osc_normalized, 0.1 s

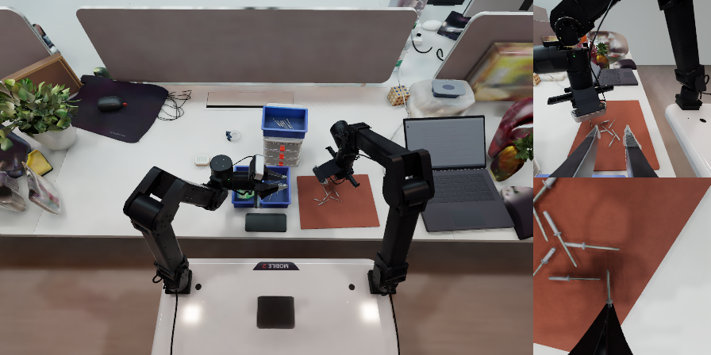R 355 -212 32, -3 0 -100, 91 42 -3, 2. L 258 -6 173, -1 -100 -1, -100 1 2, 21. Camera -155 44 937, 49 0 -87, 0 -100 0

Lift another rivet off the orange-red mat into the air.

[-0.052, 0.020, 0.079, 0.096, 0.033, -0.228, 1.00, 0.000, 0.000, 0.000, 0.000, 0.000, 0.000, 0.50]
